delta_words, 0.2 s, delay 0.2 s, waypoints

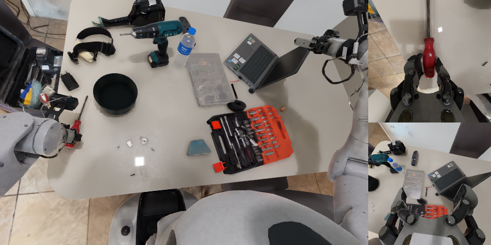R 505 330 445, -29 56 78, 94 0 34, 121. L -215 683 164, 3 97 25, 99 1 -13, 30. Camera 705, 25 91 33, 96 -27 0

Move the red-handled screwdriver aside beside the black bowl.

L up 1 tipaway 0 open 19
